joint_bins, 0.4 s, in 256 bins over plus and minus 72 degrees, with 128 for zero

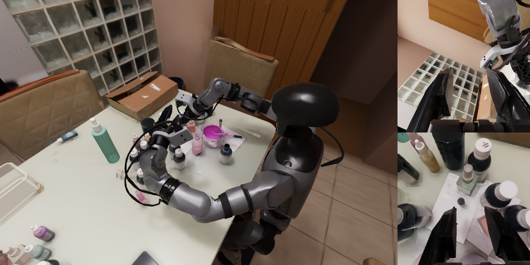R joints -101 -23 37 48 94 71 -37, 428 -5 114, 59 24 -78, 36 -93 -2, 35. L joints -75 65 -48 40 -47 -60 -45, 358 113 267, 34 -92 20, -27 -30 -91, 42. Camera 22 442 654, 41 -57 -72, -81 -59 0

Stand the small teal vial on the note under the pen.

129 137 129 136 126 117 123 115 128 128 128 128 128 128 128 134
